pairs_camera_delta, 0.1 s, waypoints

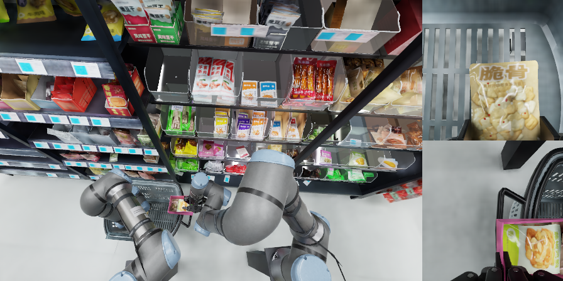R -101 379 1022, -17 64 75, -98 -14 -11, 5. L -543 570 1414, -2 70 71, -100 -3 1, 74. Camera 1622, 1 -52 -86

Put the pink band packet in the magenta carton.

R: position x=+0 y=+0 z=+0 rotation rx=-0.1 ry=-0.4 rz=+0.2 grip=-5 | L: position x=+1 y=-37 z=-62 rotation rx=+0.0 ry=-0.5 rz=+0.2 grip=-6
